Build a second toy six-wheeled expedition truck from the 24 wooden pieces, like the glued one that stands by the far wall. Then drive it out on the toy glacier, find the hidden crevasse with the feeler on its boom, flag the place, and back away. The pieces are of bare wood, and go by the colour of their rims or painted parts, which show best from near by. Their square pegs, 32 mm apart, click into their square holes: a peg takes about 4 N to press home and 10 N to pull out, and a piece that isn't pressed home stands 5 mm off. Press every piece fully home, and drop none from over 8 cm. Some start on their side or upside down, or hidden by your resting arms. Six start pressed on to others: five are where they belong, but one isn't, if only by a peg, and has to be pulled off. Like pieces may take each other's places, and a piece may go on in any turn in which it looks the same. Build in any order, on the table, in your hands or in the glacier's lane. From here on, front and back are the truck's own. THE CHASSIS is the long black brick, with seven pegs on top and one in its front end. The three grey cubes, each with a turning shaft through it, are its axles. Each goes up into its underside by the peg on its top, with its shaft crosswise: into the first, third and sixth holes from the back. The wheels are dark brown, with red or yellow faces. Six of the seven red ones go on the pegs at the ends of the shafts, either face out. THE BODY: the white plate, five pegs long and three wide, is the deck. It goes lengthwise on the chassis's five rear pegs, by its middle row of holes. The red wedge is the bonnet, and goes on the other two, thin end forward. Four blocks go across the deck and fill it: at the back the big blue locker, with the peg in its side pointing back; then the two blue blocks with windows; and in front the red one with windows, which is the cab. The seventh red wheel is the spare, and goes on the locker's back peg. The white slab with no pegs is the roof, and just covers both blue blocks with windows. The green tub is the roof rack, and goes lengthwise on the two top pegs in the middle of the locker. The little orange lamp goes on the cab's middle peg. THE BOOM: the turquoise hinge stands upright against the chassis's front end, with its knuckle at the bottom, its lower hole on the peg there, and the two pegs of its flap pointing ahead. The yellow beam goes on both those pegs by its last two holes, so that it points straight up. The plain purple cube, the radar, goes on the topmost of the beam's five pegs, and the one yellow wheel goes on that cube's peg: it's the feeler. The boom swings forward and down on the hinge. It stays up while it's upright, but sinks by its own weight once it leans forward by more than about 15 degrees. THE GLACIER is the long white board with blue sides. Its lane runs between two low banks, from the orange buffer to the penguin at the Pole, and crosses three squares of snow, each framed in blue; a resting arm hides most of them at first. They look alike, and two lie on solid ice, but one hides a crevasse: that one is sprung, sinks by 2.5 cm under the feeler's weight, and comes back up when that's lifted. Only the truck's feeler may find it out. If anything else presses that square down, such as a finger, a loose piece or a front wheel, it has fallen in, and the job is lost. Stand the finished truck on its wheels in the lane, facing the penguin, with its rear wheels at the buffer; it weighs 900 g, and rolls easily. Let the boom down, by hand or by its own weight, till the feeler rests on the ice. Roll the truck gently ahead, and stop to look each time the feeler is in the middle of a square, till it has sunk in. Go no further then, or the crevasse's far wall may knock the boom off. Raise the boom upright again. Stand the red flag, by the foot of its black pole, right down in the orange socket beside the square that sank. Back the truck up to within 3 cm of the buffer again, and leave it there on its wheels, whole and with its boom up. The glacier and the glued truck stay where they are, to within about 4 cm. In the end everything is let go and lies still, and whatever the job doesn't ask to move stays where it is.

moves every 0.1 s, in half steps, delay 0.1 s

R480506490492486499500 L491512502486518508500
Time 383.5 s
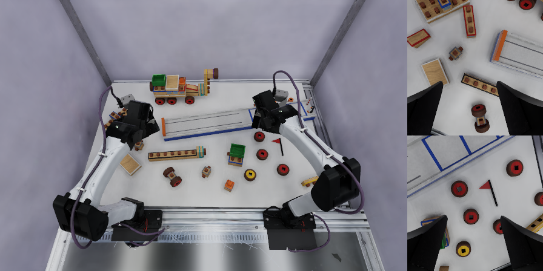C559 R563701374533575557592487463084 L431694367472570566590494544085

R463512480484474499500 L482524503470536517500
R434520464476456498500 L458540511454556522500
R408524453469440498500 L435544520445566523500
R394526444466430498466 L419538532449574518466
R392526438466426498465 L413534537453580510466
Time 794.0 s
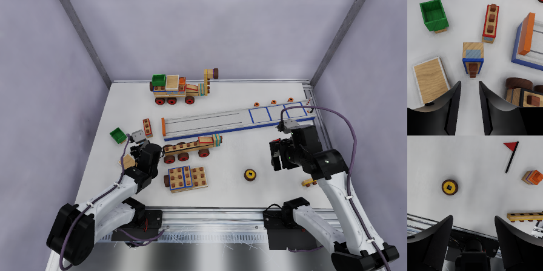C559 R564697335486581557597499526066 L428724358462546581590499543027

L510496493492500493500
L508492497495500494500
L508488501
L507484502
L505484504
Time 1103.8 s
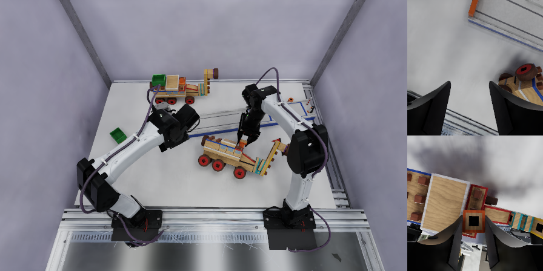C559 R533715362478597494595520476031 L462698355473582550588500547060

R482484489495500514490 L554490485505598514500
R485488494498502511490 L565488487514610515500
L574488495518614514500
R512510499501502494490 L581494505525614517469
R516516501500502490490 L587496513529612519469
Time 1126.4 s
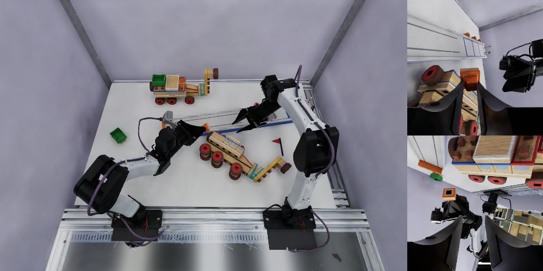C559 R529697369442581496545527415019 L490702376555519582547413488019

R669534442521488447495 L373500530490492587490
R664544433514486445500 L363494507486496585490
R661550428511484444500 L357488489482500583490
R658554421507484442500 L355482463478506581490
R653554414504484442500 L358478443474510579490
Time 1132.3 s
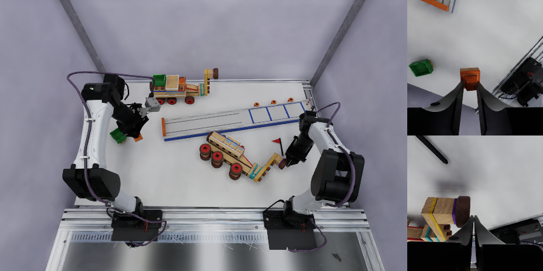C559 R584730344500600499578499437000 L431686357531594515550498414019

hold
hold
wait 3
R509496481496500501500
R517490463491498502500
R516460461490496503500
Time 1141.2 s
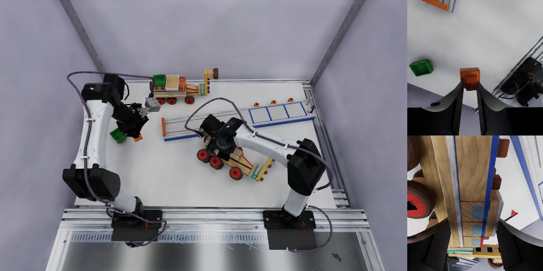C559 R520718357503592540547464580064 L431686357531594516550498414019

R487438537566498478490
R484438539569498479490
R481438541569498479490
R479438543572498479490
R478438544573496478490
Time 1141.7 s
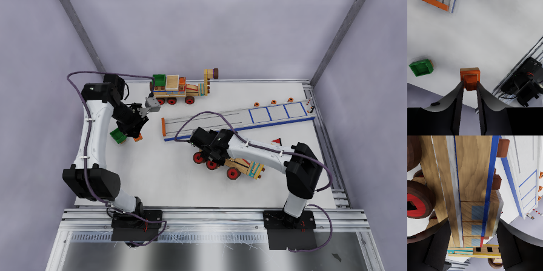C559 R514715355506583556537446576064 L431686357531594516550498414019

R476444545573496478490
R475446543574494475490
R472444543575496477490
R469442543576494478490
R468436541579496482490
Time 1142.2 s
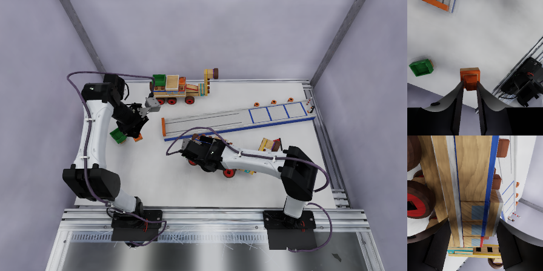C559 R507714355504570571523430568064 L431686357531594516550498414019

R468432541581496485490
R469432538580498488490
R469432535580500490490
R469434533578502494490
R471434529578502497490
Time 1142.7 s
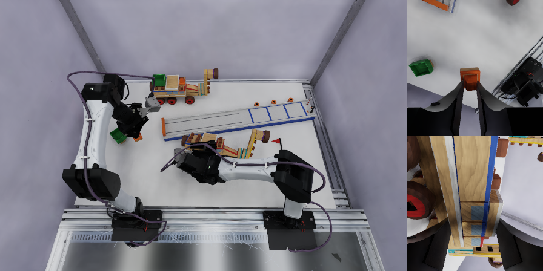C559 R498714357493552585508415552064 L431686357531594516550498414019

R477436522574504500490
R481436519571506502490
R486438515566506506490
R490440510563506508490
R493446508559504509490
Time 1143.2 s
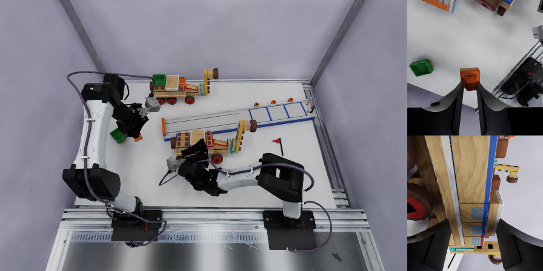C559 R488714359479529593498404530064 L431686357531594516550498414019

R495452506556502508490
R491460504550498510490
R489466506540496510490
R495468504531496512490
R497468502523496511490
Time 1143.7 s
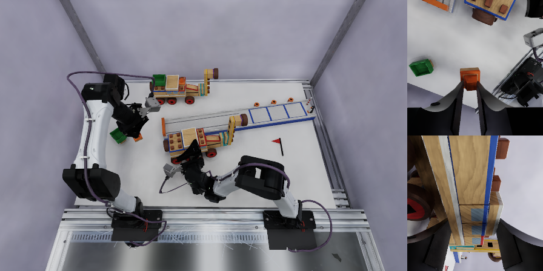C559 R481715360468510594495401509064 L431686357531594516550498414019

R500472503517498510490
R498474504514498509490
R498476504513496510490
R499478506512498509490
R499480508512498509490
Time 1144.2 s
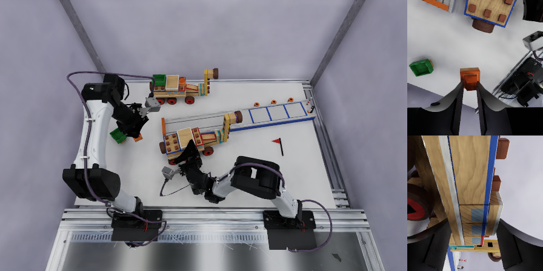C559 R478715360461507592493400505064 L431686357531594516550498414019

R498480511510498510490
R500480513510500510490
R504480512510504507490
R508478511510506507490
R512478509510508507490
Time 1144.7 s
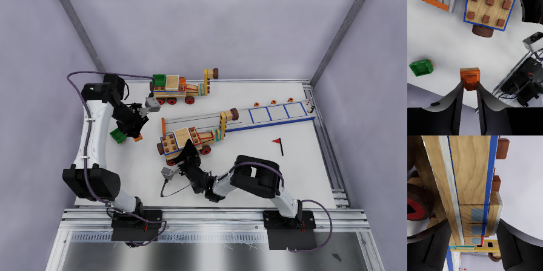C559 R475715361456507590494400505064 L431686357531594516550498414019

R512478509510510507490
R513478510510510507490
R513480510510510507490
R512478509510508507490
R512478509509508508490
R512478509506508508490
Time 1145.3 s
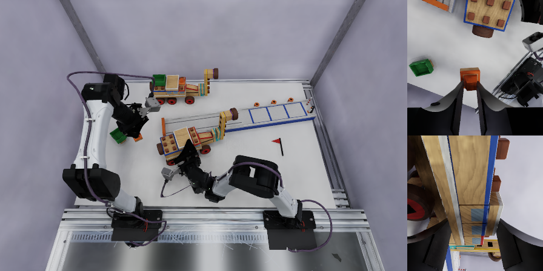C559 R475715361456506590494400503064 L431686357531594516550498414019

R512480509504508509490
R510480507504508509490
R508480504503506510490
R503482500503504510490
R496482498501500512490
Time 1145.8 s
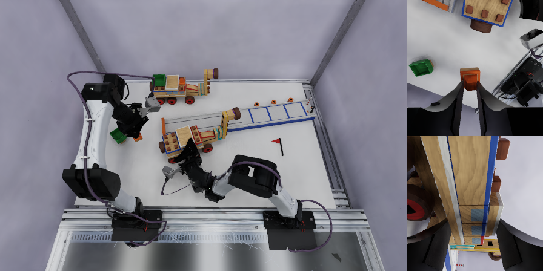C559 R477715363460504592492400501064 L431686357531594516550498414019

R491482494501496512490
R488482494501494512490
R488482494501494512490
R488490491501492512490
R488496491502492513490
R490502490502490513490
R493510490502490513490
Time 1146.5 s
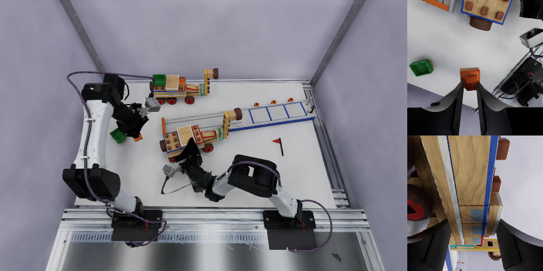C559 R478714363461503592494400501064 L431686357531594516550498414019

R494512489500490510490
R493514488500490510490
R495514486502490509490
R498514487502490509490
R498512487500490507490
